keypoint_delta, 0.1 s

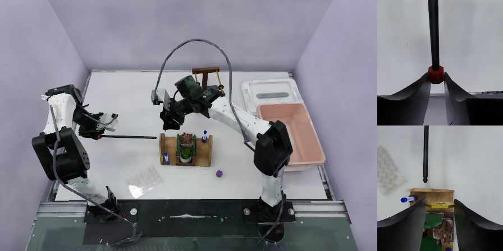R -90 762 475, -79 61 2, 4 3 100, 41. L -371 825 452, 35 94 -2, -4 -1 -100, 22. Camera 948, 0 86 52, 100 0 0

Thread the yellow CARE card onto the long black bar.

R496513469499496535496496453 L513498499501500524499499480
